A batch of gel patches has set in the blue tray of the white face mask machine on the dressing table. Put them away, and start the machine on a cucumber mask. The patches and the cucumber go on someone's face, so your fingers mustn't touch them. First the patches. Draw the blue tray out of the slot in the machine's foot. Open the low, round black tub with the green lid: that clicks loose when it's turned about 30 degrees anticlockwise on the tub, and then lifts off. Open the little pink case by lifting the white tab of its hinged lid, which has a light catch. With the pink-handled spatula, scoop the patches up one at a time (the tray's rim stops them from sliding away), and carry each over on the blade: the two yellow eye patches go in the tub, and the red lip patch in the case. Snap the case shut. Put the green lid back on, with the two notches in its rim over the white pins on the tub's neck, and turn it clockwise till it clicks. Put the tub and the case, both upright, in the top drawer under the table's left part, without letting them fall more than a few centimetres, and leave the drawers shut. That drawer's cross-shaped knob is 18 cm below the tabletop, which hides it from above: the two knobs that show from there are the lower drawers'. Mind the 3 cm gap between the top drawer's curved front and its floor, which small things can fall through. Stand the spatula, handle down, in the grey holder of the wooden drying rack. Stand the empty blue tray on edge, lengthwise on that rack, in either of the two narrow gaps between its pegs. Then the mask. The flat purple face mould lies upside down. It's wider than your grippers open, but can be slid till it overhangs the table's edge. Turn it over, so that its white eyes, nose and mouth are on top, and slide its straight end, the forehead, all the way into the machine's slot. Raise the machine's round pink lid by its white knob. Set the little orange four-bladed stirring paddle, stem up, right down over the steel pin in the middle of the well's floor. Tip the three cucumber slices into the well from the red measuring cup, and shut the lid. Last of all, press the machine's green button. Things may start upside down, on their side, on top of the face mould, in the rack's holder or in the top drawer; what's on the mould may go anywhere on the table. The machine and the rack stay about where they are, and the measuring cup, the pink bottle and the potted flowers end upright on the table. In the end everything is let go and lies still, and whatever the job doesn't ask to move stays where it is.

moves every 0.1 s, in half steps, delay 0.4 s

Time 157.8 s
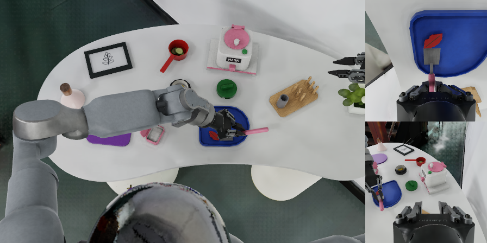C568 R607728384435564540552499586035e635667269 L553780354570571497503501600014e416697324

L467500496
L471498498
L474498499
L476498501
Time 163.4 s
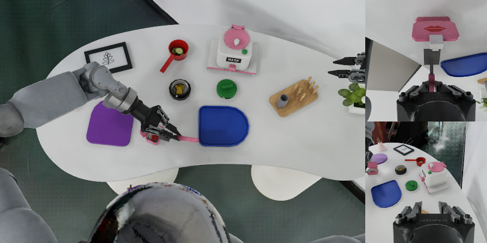C568 R607728384435564540552499586035e635667269 L500768345575555463544500590014e388682314

hold
hold
hold
hold
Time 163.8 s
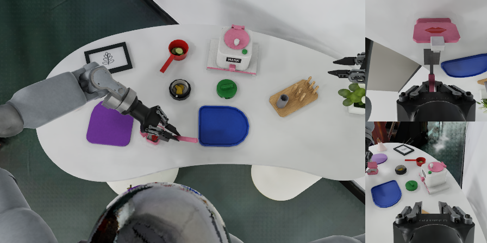C568 R607728384435564540552499586035e635667269 L500768345575555463544501590014e387682314

hold
L506492499491492493490
L512484498484484484490
L512484500479478478490
L513482504477476479490
L517480506477476479490
L521478507477476479490
L523480509475478481490
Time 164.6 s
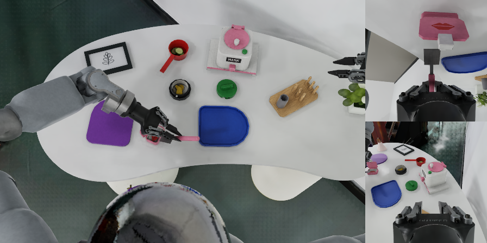C568 R607728384435564540552499586035e635667269 L502765344581546465538505593014e386684312

L523480509475478481490
L528480513473476481490
L532480510473478481490
L534478510472480483490
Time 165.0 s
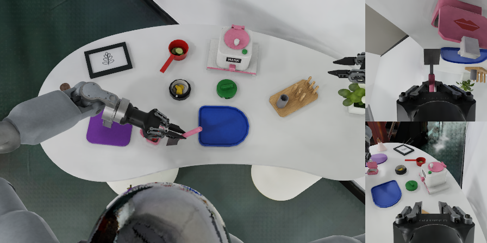C568 R607728384435564540552499586035e635667269 L506761345592527473523517596014e384690307

L538478511472480483490
L542478511472480483490e508536481
L542480511470480484490e508536481
L542476513470480484490
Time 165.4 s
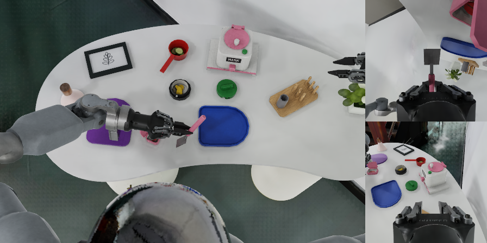C568 R607728384435564540552499586035e635667269 L511757348598511485510533594014e384696304

L544478513470482484490
L546478512468482484490
L548480514466484486490
L548480514466484486490
